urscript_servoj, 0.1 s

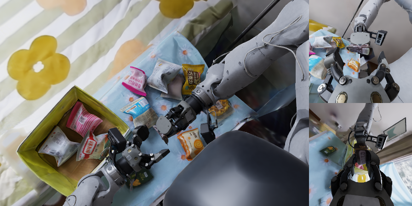R joints -165 47 113 -108 -69 39 -49, 264 -42 255, 0 100 0, 57 0 82, 29. L joints 21 -41 21 -104 15 -35 23, 263 -20 254, -1 -100 0, -82 1 58, 104. Camera 223 29 1179, 14 -12 -98, -66 -75 0
servoj([-2.8795, 0.8153, 1.9648, -1.8827, -1.2028, 0.6748, -0.8575]) # right
rq_move(193) # right
servoj([0.3724, -0.7181, 0.3636, -1.8098, 0.2658, -0.6096, 0.4076]) # left
rq_move(35) # left

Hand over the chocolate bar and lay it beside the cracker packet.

rq_move(203) # right
servoj([0.3739, -0.7363, 0.3604, -1.8094, 0.2566, -0.5895, 0.4020]) # left
rq_move(34) # left
